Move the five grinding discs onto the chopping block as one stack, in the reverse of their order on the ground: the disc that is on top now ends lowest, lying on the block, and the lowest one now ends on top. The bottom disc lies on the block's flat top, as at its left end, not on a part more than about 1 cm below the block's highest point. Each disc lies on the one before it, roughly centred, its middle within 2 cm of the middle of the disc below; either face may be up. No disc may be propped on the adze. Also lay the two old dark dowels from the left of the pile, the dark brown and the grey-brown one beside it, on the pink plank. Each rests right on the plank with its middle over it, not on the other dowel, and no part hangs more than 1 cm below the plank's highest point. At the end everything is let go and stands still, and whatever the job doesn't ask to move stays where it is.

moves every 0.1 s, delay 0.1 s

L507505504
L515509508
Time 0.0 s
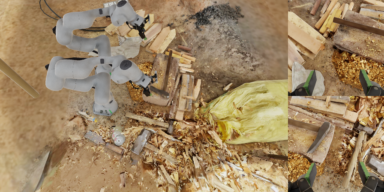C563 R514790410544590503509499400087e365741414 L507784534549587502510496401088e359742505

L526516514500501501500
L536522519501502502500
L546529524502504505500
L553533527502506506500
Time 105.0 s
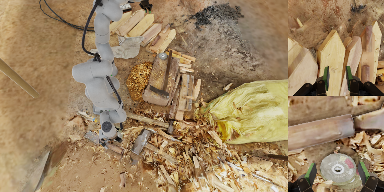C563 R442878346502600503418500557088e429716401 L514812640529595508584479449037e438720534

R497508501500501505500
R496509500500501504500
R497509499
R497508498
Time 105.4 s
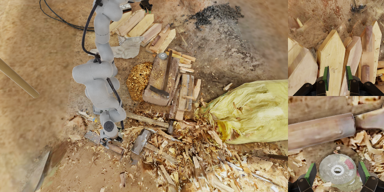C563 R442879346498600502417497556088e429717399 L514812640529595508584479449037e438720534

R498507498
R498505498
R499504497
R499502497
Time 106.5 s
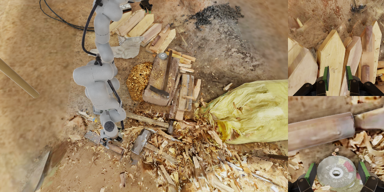C563 R442881347498600502417497556088e430717397 L514812640529595508584479449037e438720534

R500501496
R500501497
hold
hold
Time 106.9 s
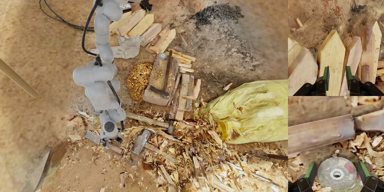C563 R442881346497600502418496557088e430717396 L514812640529595508584479449037e438720534

hold
hold
hold
R500500500500500500485
R500500500500500500485
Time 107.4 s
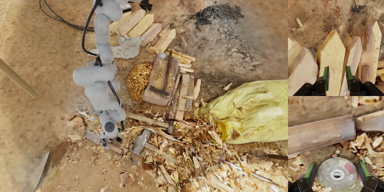C563 R442881346497600502418496557087e431718396 L514812640529595508584479449037e438720534

R500500500500500500486
R500500500500500500494
R500500500500500500494
R500500500500500500494
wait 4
R501497500
R501495499
R501488498
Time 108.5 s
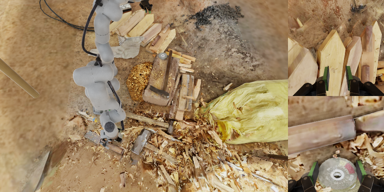C563 R442881345497600502418496557079e431717396 L514812640529595508584479449037e438720534

R501480497
R501471496
R501462495
R501458496
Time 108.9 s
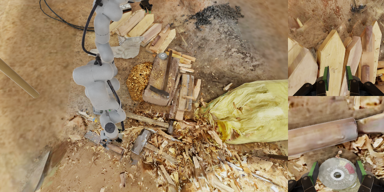C563 R442879344496600503418495557079e430717398 L514812640529595508584479449037e438720534

R501458497
R500468501
R500478503
R499486505
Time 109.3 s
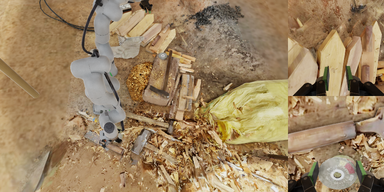C563 R443870341496600502418496557079e426715408 L514812640529595508584479449037e438720534

R499492507
R498493508
R498494507
R498493507
R498493507
R499493507
R499493507
R499493507
R499493507
R499493507
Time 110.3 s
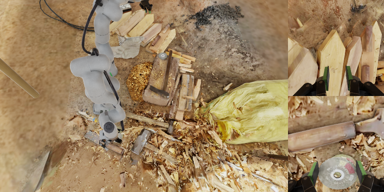C563 R443869341496600502418496557079e425715410 L514812640529595508584479449037e438720534

R499493506
R499494505
R499496505
R499498504
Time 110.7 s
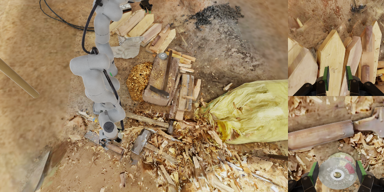C563 R443868342496600502418496557079e424715412 L514812640529595508584479449037e438720534

R499500503
R499501502
R499502501
R499502501
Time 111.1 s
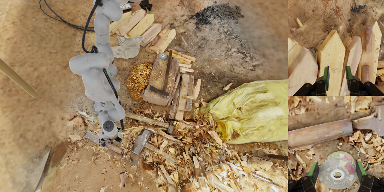C563 R443867343497600502418496557079e423714414 L514812640529595508584479449037e438720534

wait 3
R504492496
R508484491
R516470486500496500490
R524459482500492499490
R539449484500487499490
R550445490500484498490
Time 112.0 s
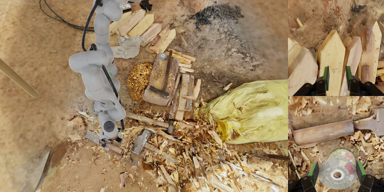C563 R445860340496600502416495554079e421714419 L514812640529595508584479449037e438720534

R565447505500481498490
R576451519500479497490
R585459534501478496490
R588466544501477496490
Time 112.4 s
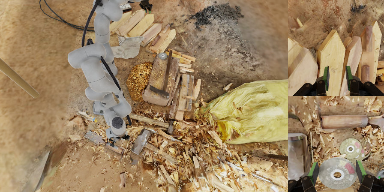C563 R460846341495600500408495539079e417715429 L514812640529595508584479449037e438720534

R588470550502477496490
R588471552502477496490
R588472553503477496490
R589472554503478497490
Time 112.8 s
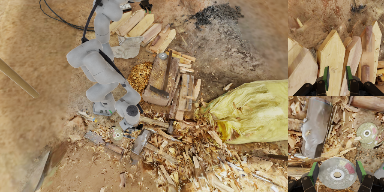C563 R483837354497600497401497516079e413717434 L514812640529595508584479449037e438720534

R587473558504478497490
R586475562504478498490
R583479569505478498490
R581483574505478499490
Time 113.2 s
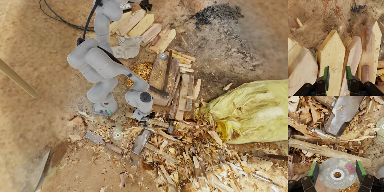C563 R505828369500600494400499493079e413717434 L514812640529595508584479449037e438720534

R576488581506478499490
R571491587506478500490
R564494593507478500490
R558496598507478500490
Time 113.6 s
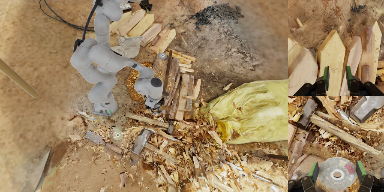C563 R523822390502600493405500470079e415716432 L514812640529595508584479449037e438720534

R550498602507478501490
R544499605507478501490
R536502609507478501490
R530504611507478501490
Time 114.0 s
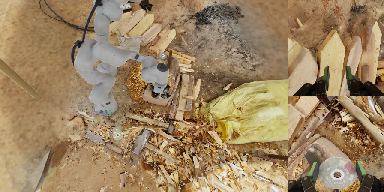C563 R534820415504600492414500449079e418716431 L514812640529595508584479449037e438720534

R525505613507478502490
R523506614507478502490
R522506615507478502490
R522507615507477502490
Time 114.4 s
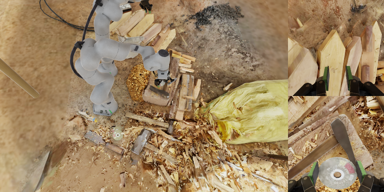C563 R538820444506600493427500431079e422715431 L514812640529595508584479449037e438720534

R523507614506477502490
R523508615506477502490
R523508616506477502490
R522509618507477503490
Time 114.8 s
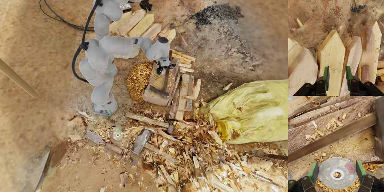C563 R541820471508599493445499416079e432716430 L514812640529595508584479449037e438720534

R521510619507478504490
R519510619507478505490
R517519612507480506490
R515527606506481506490
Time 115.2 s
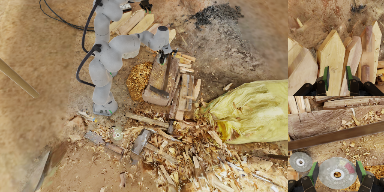C563 R546820500513599495466499406079e449719430 L514812640529595508584479449037e438720534

R514541587506483507490
R512552572505486507490
R511556553504491507490
R509555542504495506490
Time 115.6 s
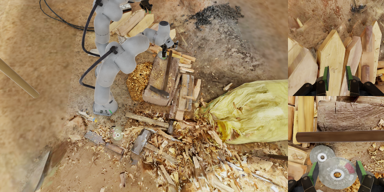C563 R549828520512599497483500402079e467727433 L514812640529595508584479449037e438720534

R506543535505498505490
R503532531505499504490
R500522527505500503490
R499517525504500503490
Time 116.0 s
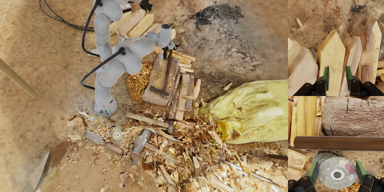C563 R552838523510600498485499401079e475734436 L514812640529595508584479449037e438720534

R498515524504500503490
R498516524504500503490
R497516524504500503490
R497517523504500503490
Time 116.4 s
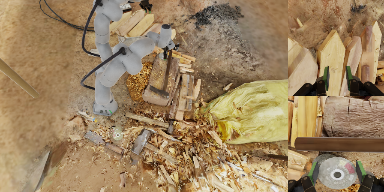C563 R552838524510599498485499401079e475734436 L514812640529595508584479449037e438720534

R497517524504500503490
R497516523505499503490
R497516523505499504490
R497516523505499504490
R497516523504499504490
R497516523505499504490
R497516523505499504490
R497516523504499504490
R497515523504499504490
R497515523504499503490
R497515523504499503490
R497515522504499504490
R497516522504500504490
R497516522505500504490
R496516523505500504490
R496515523505499504490
R496515523505499504490
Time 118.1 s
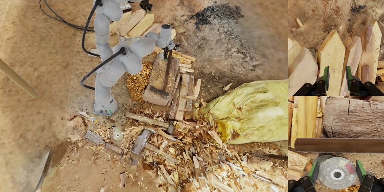C563 R553839524511599498485499401079e476734436 L514812640529595508584479449037e438720534

R496515523505499504490
R496515523505499504490
R496515523505499504490
R495515521504500504490
R496513516503500504490
R497509510502500503490
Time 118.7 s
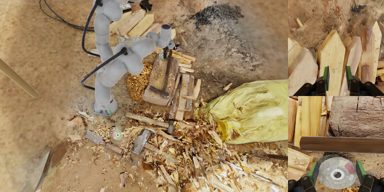C563 R552841528509600500486502401079e477736437 L514812640529595508584479449037e438720534

R498504505
R498501502
R498501501
R497501501
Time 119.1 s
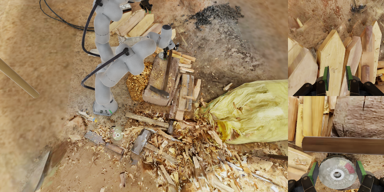C563 R552842530508600501486503401079e479738438 L514812640529595508584479449037e438720534

R497501501
R497501501
R497501501
R497501501
R497502501
R497502501
R497502501
R496504501
R496507501
R496508501
R497507500
R498505500500501501514
R498503499500501501509
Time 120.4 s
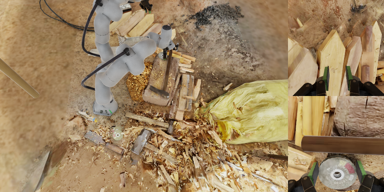C563 R552844530507600502486503401079e480738438 L514812640529595508584479449037e438720534

R498502499500501500509
R498501500
hold
R498501499
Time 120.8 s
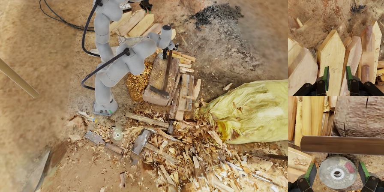C563 R552844530507600502486503401088e480738438 L514812640529595508584479449037e438720534

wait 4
R499501499
R497493497
R496484495
R494470492500501501500
R493457488500502501500
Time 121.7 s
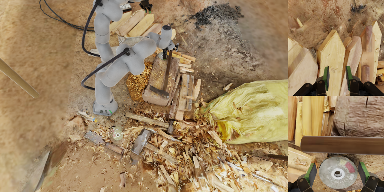C563 R552844530507600502485503401088e479738438 L514812640529595508584479449037e438720534

R491446475500504501500
R489440464499505502500
R487448442499506502500
R483459424498507502500
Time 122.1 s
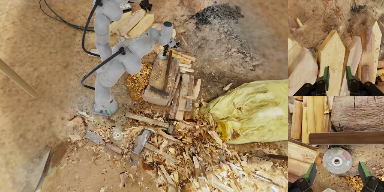C563 R552830528506600505479506402088e473732435 L514812640529595508584479449037e438720534

R481477406498508502500
R479490395497510502500
R479498392497510501500
R480501393498511500500
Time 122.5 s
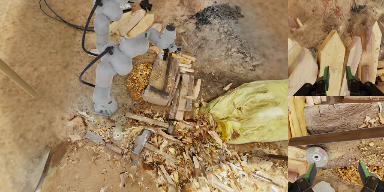C563 R549821505502600506469507405088e459722428 L514812640529595508584479449037e438720534

R480501395498511500500
R481499396498511500500
R482497397498511499500
R482497399499511500500
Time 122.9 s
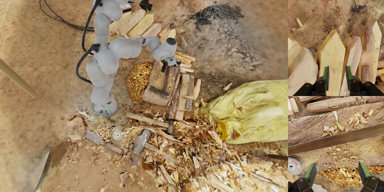C563 R546822476499600507457506410088e443717427 L514812640529595508584479449037e438720534

R481497401499511500500
R480497403500511501500
R478497405500511502500
R477497406501510503500
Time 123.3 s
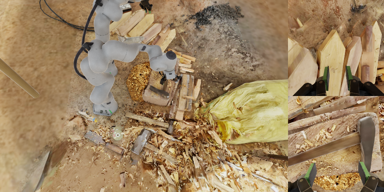C563 R544821446500600508445506417088e433715427 L514812640529595508584479449037e438720534

R473499409501510503500
R470500411501510503500
R462502414502510503500
R456504417502510503500
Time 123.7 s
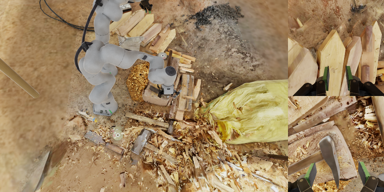C563 R540822417499600509434506425088e429715425 L514812640529595508584479449037e438720534

R448506421502510503500
R442508425501510503500
R434511432501510503500
R428513437501510504500
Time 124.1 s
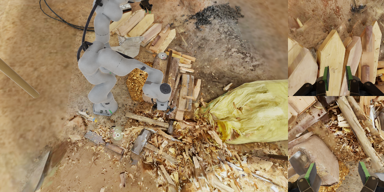C563 R529825392498599512425507434088e426715424 L514812640529595508584479449037e438720534

R421516444500510504500
R416518448500509504500
R411520456499509504500
R409521461499509503500
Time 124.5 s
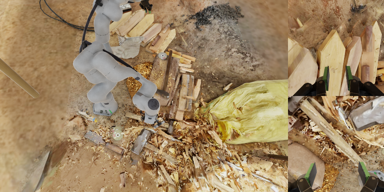C563 R509831374497599516416506445088e422715425 L514812640529595508584479449037e438720534

R408522465499509503500
R409523467498509503500
R410525468498509502500
R411526469499509502500
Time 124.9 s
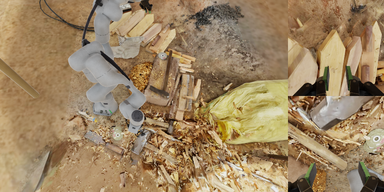C563 R484838362495598519410504457088e417715427 L514812640529595508584479449037e438720534

R416536477499509502500
R420545484500509503500
R434555496500508503500
R446563505501507504500
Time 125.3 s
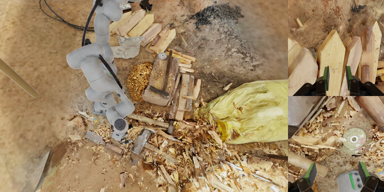C563 R460849354497598519405503469088e416715427 L514812640529595508584479449037e438720534

R460563512501503504500
R469561515502501504500
R476553515502498503500
R479546513501497502500
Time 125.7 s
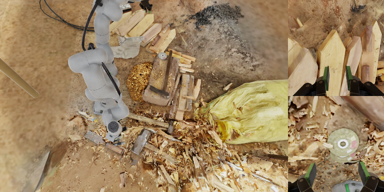C563 R450866356497598519403501477088e421715417 L514812640529595508584479449037e438720534

R483533510501497502500
R486523508501497501500
R490514506501497500500
R492508505500497500500
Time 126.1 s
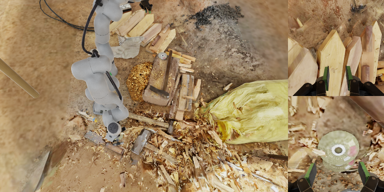C563 R446876359495598520403500477088e427715406 L514812640529595508584479449037e438720534

R493505504
R494504504
R494504505
R494504506
